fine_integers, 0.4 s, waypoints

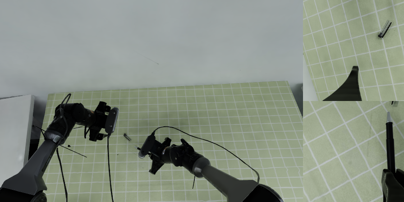R 284 -28 60, 23 42 -88, 87 -49 -1, 7. L 392 143 145, 21 -29 -93, -92 26 -29, 77. Camera 74 -34 895, 48 0 -88, -4 -100 -2
28423,-2787,5984,-24399,-14172,-6068,746,39196,14301,14490,18223,-24942,5679,7686

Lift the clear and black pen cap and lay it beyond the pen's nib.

27189,-3473,10648,-21620,-17311,-5503,0,40405,12161,11178,15578,-26022,4821,7568
